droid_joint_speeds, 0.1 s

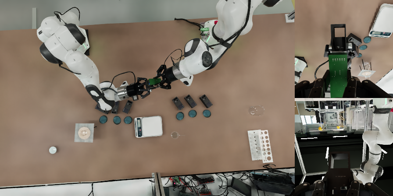R joints 28 30 5 -127 118 86 21, 367 16 270, -15 95 29, -99 -15 -1, 41. L joints -57 -9 6 -128 -34 146 -125, 368 31 384, 9 -61 -79, 99 15 0, 35. Camera 584 -39 1525, -11 1 -99, 7 100 0

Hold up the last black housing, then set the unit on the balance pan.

[0.00, 0.00, 0.00, 0.00, 0.00, 0.00, 0.00, 0.99, 0.00, 0.00, 0.00, 0.00, 0.00, 0.00, 0.00, 1.00]
